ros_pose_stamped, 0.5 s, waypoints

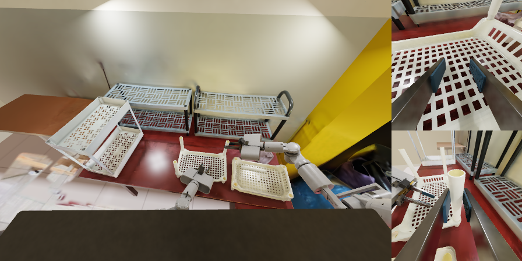R 518 -189 157, 33 85 -41, 93 -36 0, 19. L 441 -61 31, 77 -37 -53, -43 -90 0, 42. Base. Camera 62 3 808, 66 -1 -75, -1 -100 0
right_pose: {position: {x: 0.5181, y: -0.1889, z: 0.1566}, orientation: {x: -0.692, y: -0.473, z: -0.449, w: 0.309}}
right_gripper: {position: 0.0187}
left_pose: {position: {x: 0.4406, y: -0.0614, z: 0.0305}, orientation: {x: 0.853, y: -0.192, z: 0.474, w: 0.107}}
left_gripper: {position: 0.0415}
base: {forward: 0.0000, left: 0.0000, turn_left: 0.000}

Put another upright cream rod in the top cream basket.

right_pose: {position: {x: 0.5191, y: -0.1897, z: 0.2052}, orientation: {x: -0.691, y: -0.471, z: -0.452, w: 0.310}}
right_gripper: {position: 0.0000}
left_pose: {position: {x: 0.4395, y: -0.0590, z: 0.0277}, orientation: {x: 0.854, y: -0.192, z: 0.472, w: 0.106}}
left_gripper: {position: 0.0413}
